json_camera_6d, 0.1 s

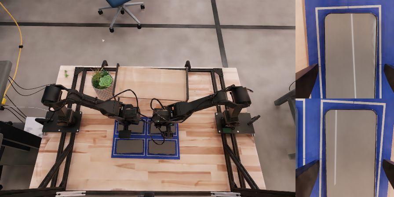R 86 155 1018, -26 41 87, -2 -91 42, 78. L -100 151 1018, 25 42 87, -6 91 -42, 79. Camera 1028, 1 -42 -91
{"right": {"position": [0.086, 0.155, 1.018], "rotation": [-0.964, -0.093, -0.249, -0.020, -0.909, 0.417], "gripper": 0.078}, "left": {"position": [-0.100, 0.151, 1.018], "rotation": [0.967, -0.052, -0.248, -0.059, 0.905, -0.421], "gripper": 0.079}}

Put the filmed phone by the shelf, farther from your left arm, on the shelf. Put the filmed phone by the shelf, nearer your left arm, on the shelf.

{"right": {"position": [0.087, 0.161, 1.030], "rotation": [-0.964, -0.091, -0.250, -0.022, -0.910, 0.415], "gripper": 0.080}, "left": {"position": [-0.101, 0.157, 1.031], "rotation": [0.969, -0.051, -0.240, -0.055, 0.907, -0.418], "gripper": 0.079}}
